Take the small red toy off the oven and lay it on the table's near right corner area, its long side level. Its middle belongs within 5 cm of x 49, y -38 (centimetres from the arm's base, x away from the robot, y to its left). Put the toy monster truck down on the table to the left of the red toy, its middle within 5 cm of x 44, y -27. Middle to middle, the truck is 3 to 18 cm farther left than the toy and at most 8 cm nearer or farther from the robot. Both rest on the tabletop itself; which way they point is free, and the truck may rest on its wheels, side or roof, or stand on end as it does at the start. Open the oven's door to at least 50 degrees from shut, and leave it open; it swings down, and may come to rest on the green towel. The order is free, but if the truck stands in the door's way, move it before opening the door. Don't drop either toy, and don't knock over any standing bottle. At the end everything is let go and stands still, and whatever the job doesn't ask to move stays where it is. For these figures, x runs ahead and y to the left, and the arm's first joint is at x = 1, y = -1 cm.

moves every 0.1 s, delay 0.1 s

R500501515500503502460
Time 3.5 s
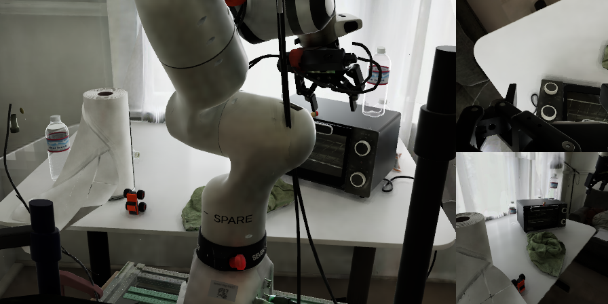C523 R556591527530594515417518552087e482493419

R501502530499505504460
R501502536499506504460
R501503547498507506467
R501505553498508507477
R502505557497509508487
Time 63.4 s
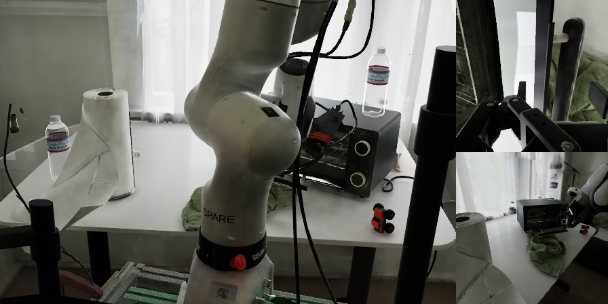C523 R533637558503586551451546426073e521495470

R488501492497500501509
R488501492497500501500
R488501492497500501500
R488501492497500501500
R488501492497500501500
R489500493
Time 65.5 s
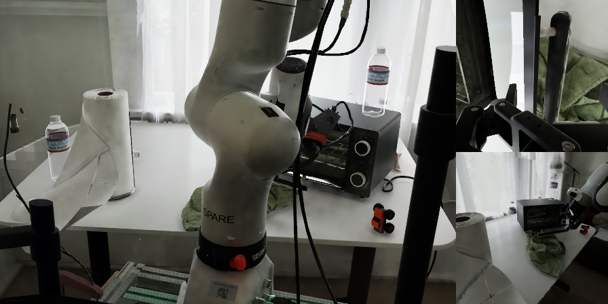C523 R529637556502587549450543425087e518494469

hold
hold
hold
hold
hold
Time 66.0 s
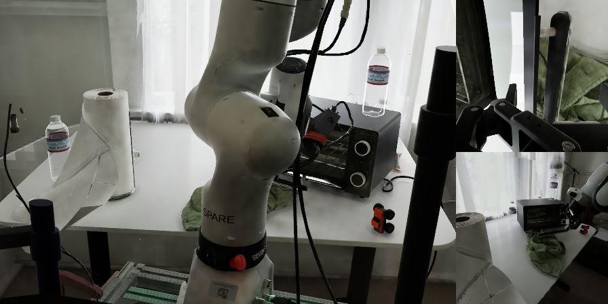C523 R529637556502587549450543425087e518494469

done
